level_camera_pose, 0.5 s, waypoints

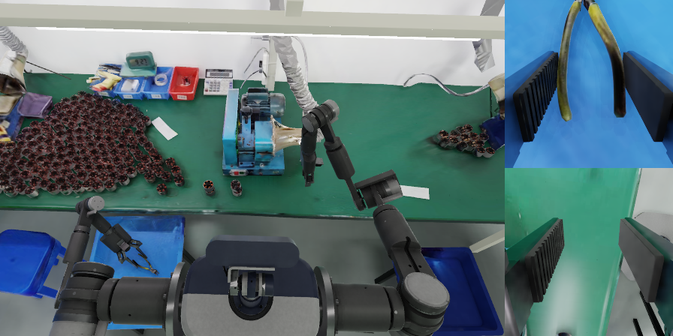R 224 1009 589, 13 99 1, 10 0 -99, 41. L -470 1336 360, 49 78 -39, -62 0 -78, 45. Camera 1187, 1 85 53, 100 -1 0
R556752397513599501510500401041 L383834340549578461438500422045

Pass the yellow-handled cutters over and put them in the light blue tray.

R556752397513599501510500401043 L383834340549578461438500422061
